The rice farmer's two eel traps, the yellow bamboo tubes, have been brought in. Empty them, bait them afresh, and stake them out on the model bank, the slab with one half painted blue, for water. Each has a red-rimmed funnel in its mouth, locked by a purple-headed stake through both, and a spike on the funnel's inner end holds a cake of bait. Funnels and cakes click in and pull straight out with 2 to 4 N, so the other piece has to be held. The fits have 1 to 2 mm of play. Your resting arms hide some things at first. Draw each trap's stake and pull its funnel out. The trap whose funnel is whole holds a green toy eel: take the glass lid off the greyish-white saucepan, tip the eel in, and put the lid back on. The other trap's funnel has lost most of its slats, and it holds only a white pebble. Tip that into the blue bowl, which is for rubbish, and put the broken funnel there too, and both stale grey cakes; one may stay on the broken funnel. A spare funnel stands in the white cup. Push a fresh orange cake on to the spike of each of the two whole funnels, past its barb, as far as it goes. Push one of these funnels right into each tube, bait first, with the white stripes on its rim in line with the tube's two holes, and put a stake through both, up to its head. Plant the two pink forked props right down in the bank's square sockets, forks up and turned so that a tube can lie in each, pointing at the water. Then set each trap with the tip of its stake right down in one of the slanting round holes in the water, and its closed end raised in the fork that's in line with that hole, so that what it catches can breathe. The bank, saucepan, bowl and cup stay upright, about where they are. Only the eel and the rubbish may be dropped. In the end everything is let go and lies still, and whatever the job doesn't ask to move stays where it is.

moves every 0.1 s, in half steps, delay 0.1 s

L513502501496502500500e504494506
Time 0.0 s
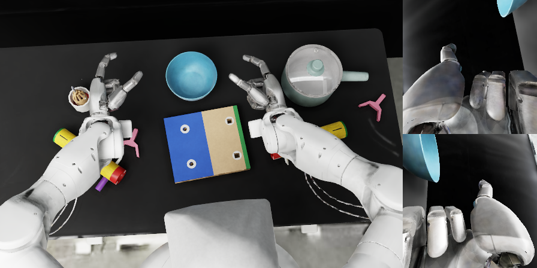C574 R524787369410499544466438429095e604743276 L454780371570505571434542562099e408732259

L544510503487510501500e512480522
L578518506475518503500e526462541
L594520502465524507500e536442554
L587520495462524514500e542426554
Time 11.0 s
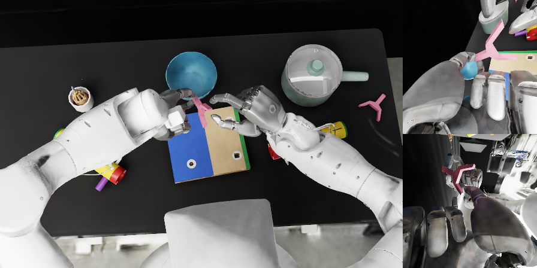C574 R509758336406527520506571430029e613744268 L497770346579532552489591460009e418693270

R490502502
R493502501
R493502501e494520493
R493502501e493522491
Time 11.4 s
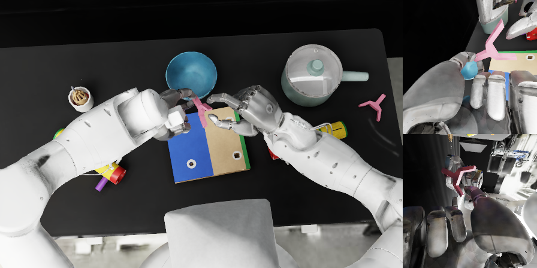C574 R507759337406527520506571430029e612745268 L497770346579532552489591460009e418693270

R493504501
R492502503
R493502501
R493500501
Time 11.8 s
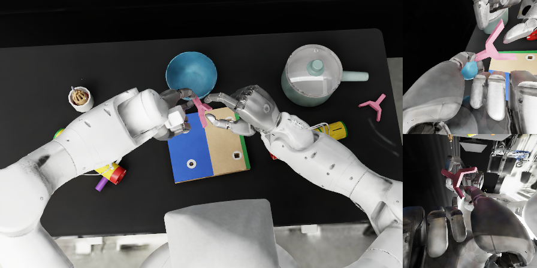C574 R505759337406527520506571430029e610748268 L497770346579532552489591460009e418693270

R493500501503500499500
R493502501e492518494
R495502502e492520492
R497504501498500499470
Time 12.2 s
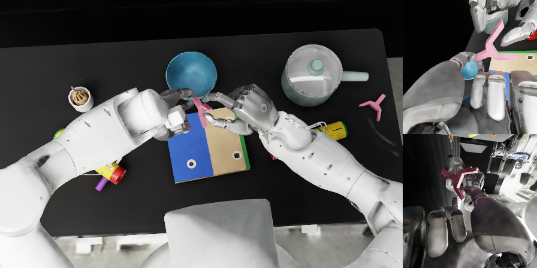C574 R504760337406528520506572431029e609749268 L497770346579532552489591460009e418693270

R500500500500500500470
R500498500500500500494
hold
hold
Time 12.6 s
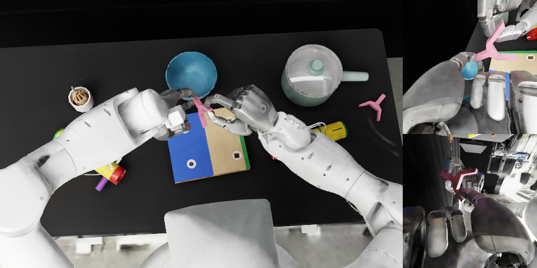C574 R504760337406528520507572431004e609750267 L497770347579532552489591460009e418693270

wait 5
L498500499500500500540
L498500499500500500540
L500500500500500500540
L500500500500500500530
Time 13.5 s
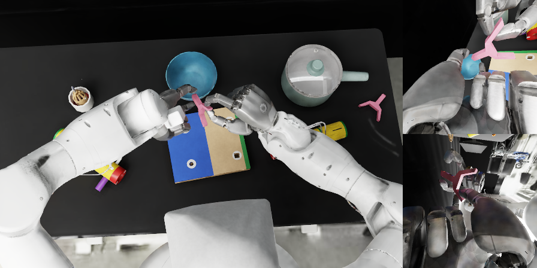C574 R504759338406528520507572431004e609750267 L497770346579532552489591460046e418693270

L500500500500500500519
L500500500500500500507
hold
hold
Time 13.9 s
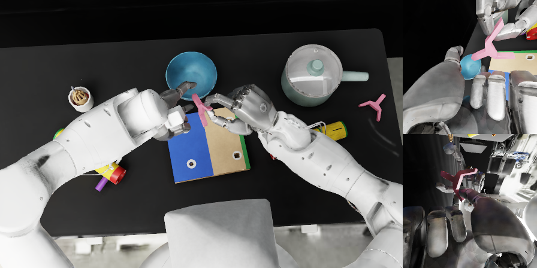C574 R504759337406528520507572431004e609750267 L497770346579532552489591460069e417693270

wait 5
L485500505501496503500e495498496
L454500511505490509500e484496487
L446500515505490509500e480496485
L473500508503494503500e490498492
L495500502
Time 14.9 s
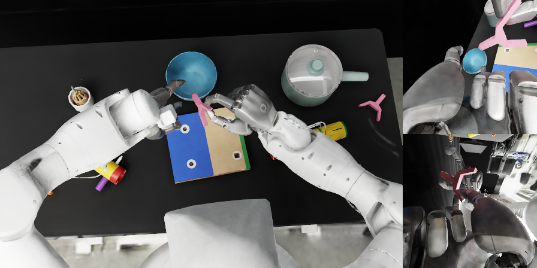C574 R504759337406528520507572431004e609750267 L489770348575534557487591462069e416693268

hold
hold
hold
R497504501496500498499e499498502
R492512503486498496499e501490509
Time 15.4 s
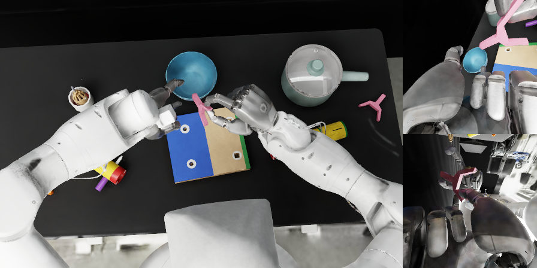C574 R504760337406528519507571430004e609749268 L489770348574534557487592462069e415693268

R487522505473496491499e501478518
R487536505462494482499e503466523
R490548502452494476499e504456528
R498560499445494471499e504446528
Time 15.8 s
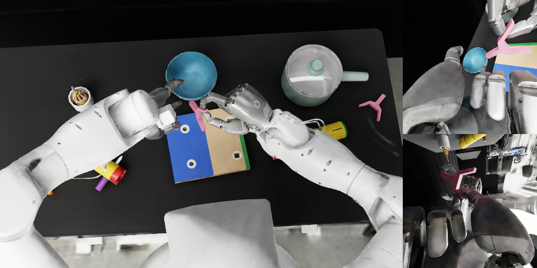C574 R501769338410543505517546413004e609743272 L489770348574534557487592462069e415692268

R511570494442496467499e504442528
R529574488440498462499e506438522
R547572481441500460499e508436516
R559564477443504461499e510436513
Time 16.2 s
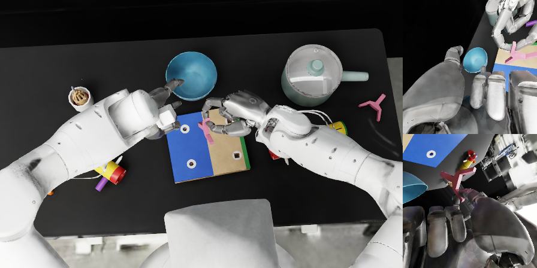C574 R505783335423561482525503403004e610732276 L489770348574534557487592462069e415692268

R567554474448504463499e510440508
R571542471455504468499e509446504
R563530474463506474499e509456499
R550516479473504480499e507468499
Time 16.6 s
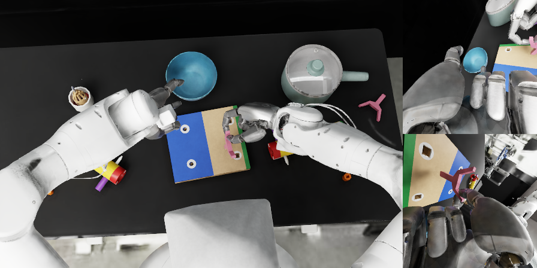C574 R521795327439567458516458411004e612720278 L489770348574534557487592462069e415692268

R529506488483502489499e503480499
R510502498493502495499e500492500
hold
hold
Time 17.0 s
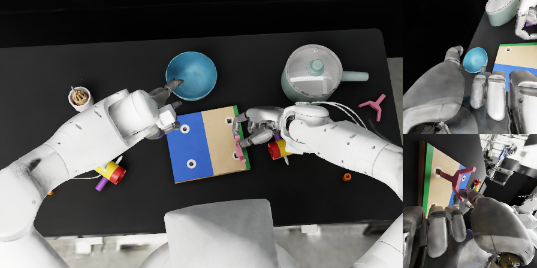C574 R525796325442567453513451414004e613717278 L489770348574534557487592462069e415692268

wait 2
R499506502
R499512502498504499499
R497514501496506498499
R497508501
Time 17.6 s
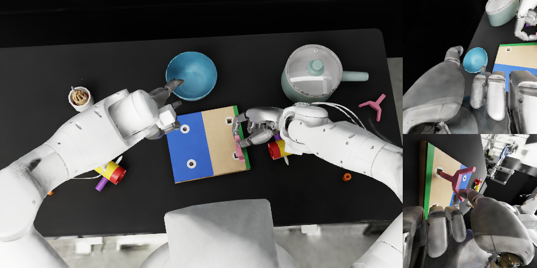C574 R525798326442567454510450414004e612717278 L489770348574534557487592462069e415692268

R499506502
R500508500
R500508500
R500508500
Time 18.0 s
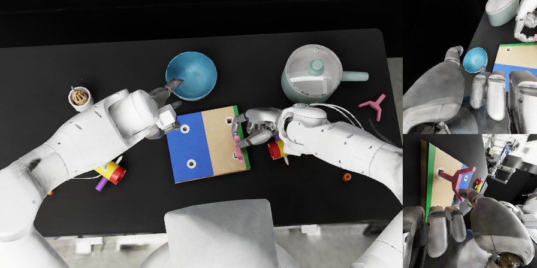C574 R525800326441567454510449414004e612718278 L489770348574534557487592462069e415692268

R500508500
R500508500
R500506500
R500506500
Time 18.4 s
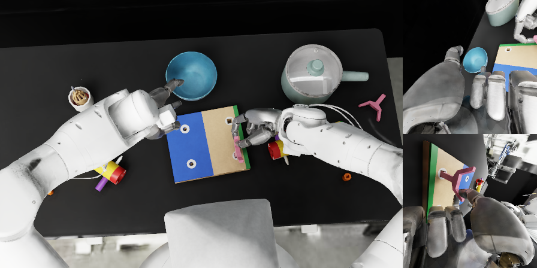C574 R525801326441567454510449414004e611719279 L489770348574534557487592462069e415692268

R500508500
R500508500
R501508498
R501506498
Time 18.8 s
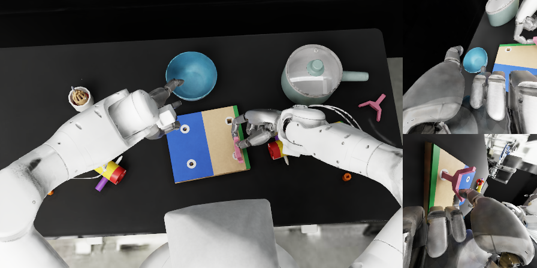C574 R525802326441567454510449414004e611719279 L489770348574534557487592462069e415692268

R500506500
R500508500
R500508500
R500508500
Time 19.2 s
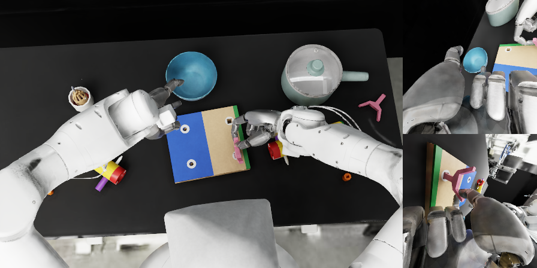C574 R525804326441567454510449414004e610720279 L489770348574534557487592462069e415692268

R500506500
hold
hold
hold
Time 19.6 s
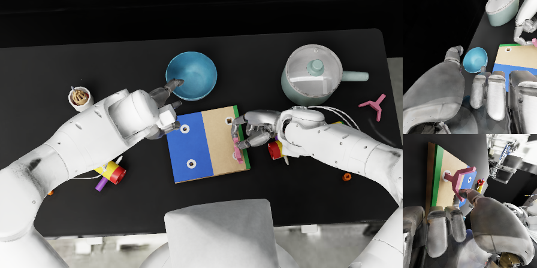C574 R524804326441567454510449414004e610720279 L489770348574534557487592462069e415692268

hold
R501502498500500500533
R501502498500500500533
R500502500500500500522
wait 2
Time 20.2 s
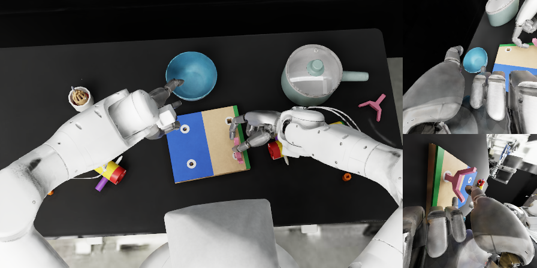C574 R525804326441567454510449414032e610720279 L489770348574534557487592462069e415692268

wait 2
R504490506
R508480512
R511476515
R510476513
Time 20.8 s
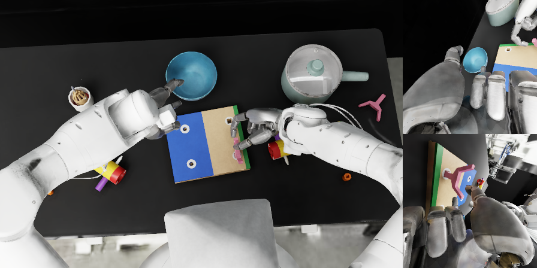C574 R526802327441567454510450414032e611719279 L489770348574534557487592462070e415692268

R510476513
R509476515
R510478513
R506488507
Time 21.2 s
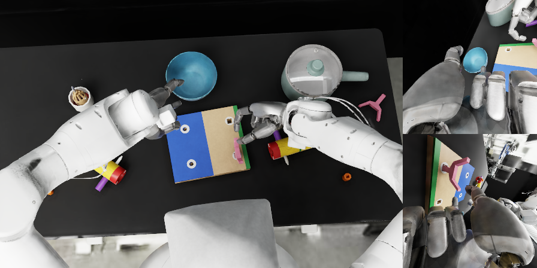C574 R528797330441567454510450414032e612717278 L489770348574534557487592462070e415692268

R501496503
hold
hold
R518500509504498495500e503494499
R569500533517498485500e513476490
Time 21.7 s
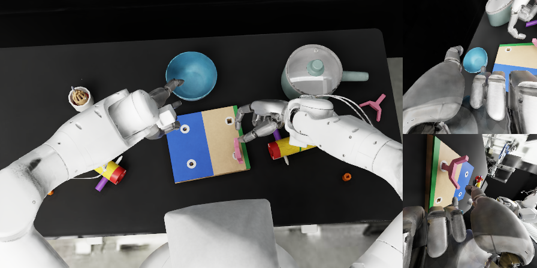C574 R529796331442567454510450414032e613716278 L489770348574534557487592462070e415692268

R630496558531496472500e525458476
R680486572538496460500e534448464
R709474569538496455500e539446453
R716466553535496456500e539452447
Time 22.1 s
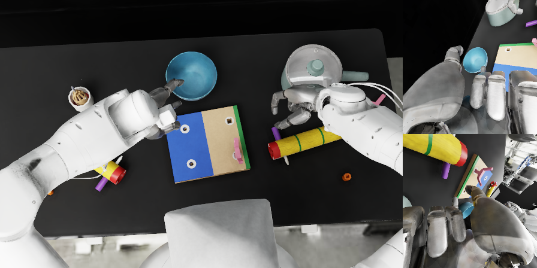C574 R565794344466590473503472404032e618707271 L489770348574534557487592462070e415692268

R697468532528498459500e535462447
R656474515517498468500e527476457
R594482504510498480500e516488472
R535492499503500493500e507494488
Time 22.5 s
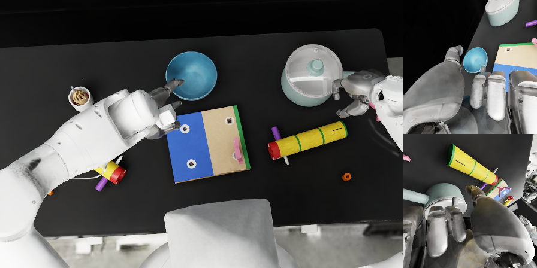C574 R598788348489598486500486401032e624701263 L489770348574534557487592462070e415692268

R506498500
hold
hold
hold
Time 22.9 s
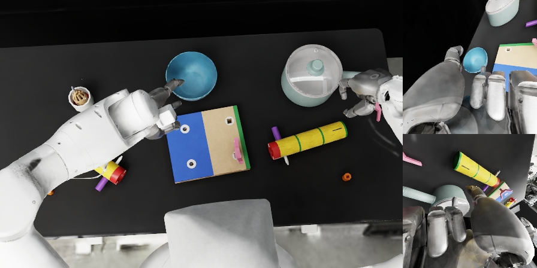C574 R599788349490598486500486401032e623700264 L489770348574534557487592462070e415692268

R510518502503498488500e494498508
R540560508508490460500e475490535
R569592516516476431500e448484563
R576590525523460419500e428484579
R558564533527448425500e418490579
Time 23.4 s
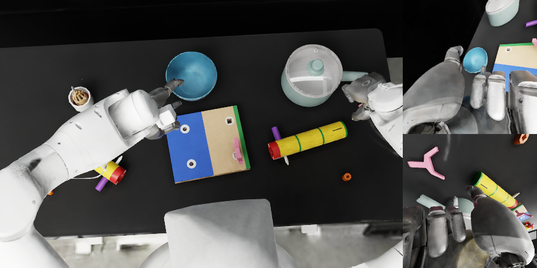C574 R609801351527596496508494401032e617699271 L489770348574534557487592462070e415692268

R530538532523448445500e424498564
R509518521513464469500e449502540
R501506509505486487500e479502515
hold
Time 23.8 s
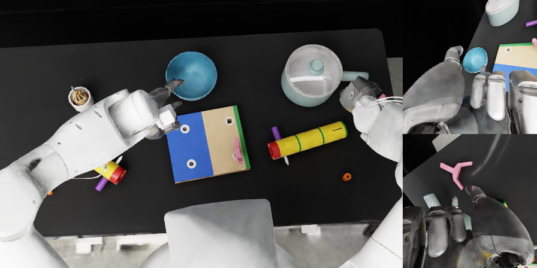C574 R615807357555581521536500407032e604698282 L489770348574534557487592462070e415692268

hold
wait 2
R507510503
R513520505
R516524504
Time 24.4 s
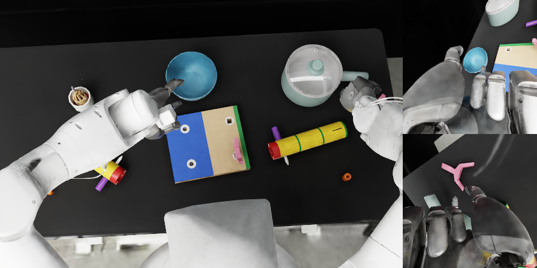C574 R616809358556580522537500407032e604700283 L489770348574534557487592462070e415692268

R517522505
R516522504
R513520505
R513518505
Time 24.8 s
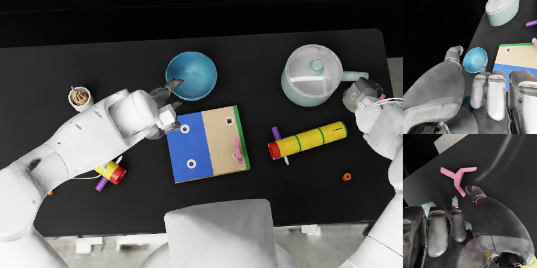C574 R620814359556580522537500407032e604704284 L489770348574534557487592462070e415692268

R509512504
R503510499499500502476
R500512500499500502476
R500508500500500500481
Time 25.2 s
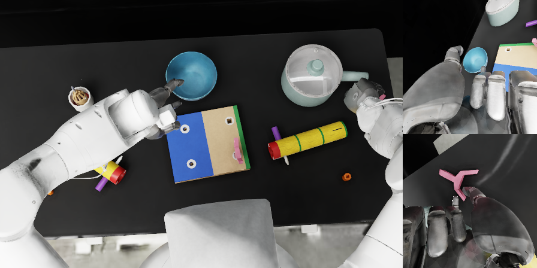C574 R621816359556580522537500407014e603707284 L489770348574534557487592462070e415692268

R498502499500500500493
hold
hold
hold
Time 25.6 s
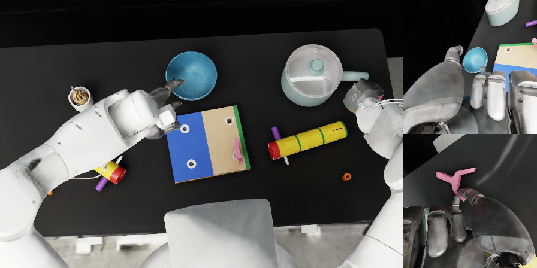C574 R620817359556580522537500407004e603707284 L489770348574534557487592462070e415692268

R502488501
R502476501
R502470501
R500472500
R500472500
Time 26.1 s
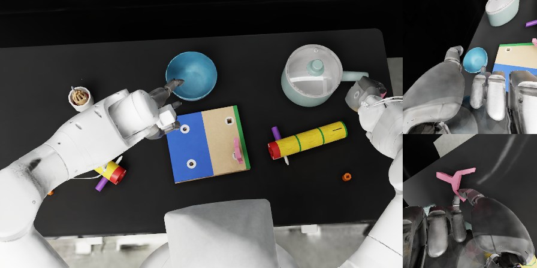C574 R621811359556580522537500407004e604703283 L489770348574534557487592462070e415692268

R500476500
R502488501
hold
hold
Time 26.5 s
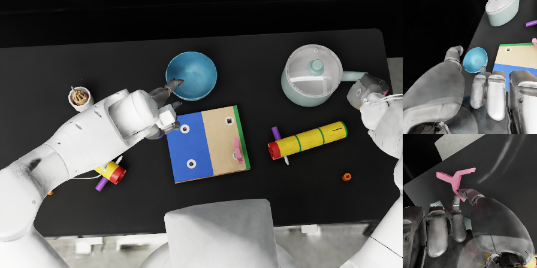C574 R621808359556580522537500407004e606700282 L489770348574534557487592462070e415692268

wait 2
R494496493497508507499e510496491
R475482477492528525499e534486471
R440458462485546548499e559478446
R395430456476548568499e572480426
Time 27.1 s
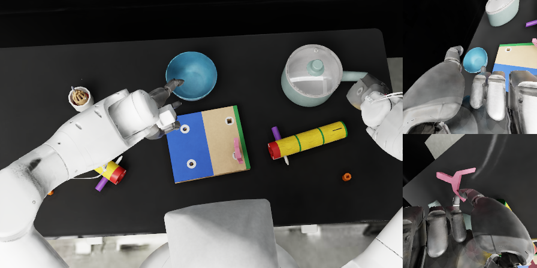C574 R615805354542590506519498402004e612699276 L489770348574534557487592462070e415692268

R362400458473536580499e570490419
R366386464480522574499e558500429
R410412478489510547499e535502452
R466462493497502518499e514502482
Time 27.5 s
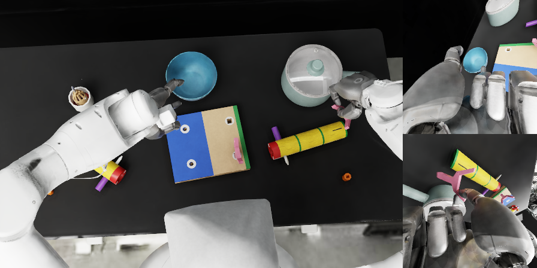C574 R590786346494599487504488401004e622697264 L489770348574534557487592462070e415692268

R494492500
hold
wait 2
R494500504498500504499e498502506
R476502512494502508499e489504517
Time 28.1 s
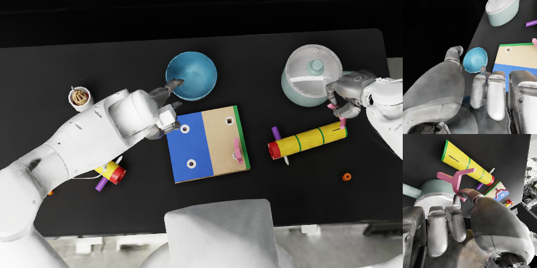C574 R589785346492599487504487401004e623697263 L489770348574534557487592462070e415692268

R449508518490504513499e479510535
R421514524485506520499e469520548
R393522523481508529499e458532559
R369528519476508538499e451544562
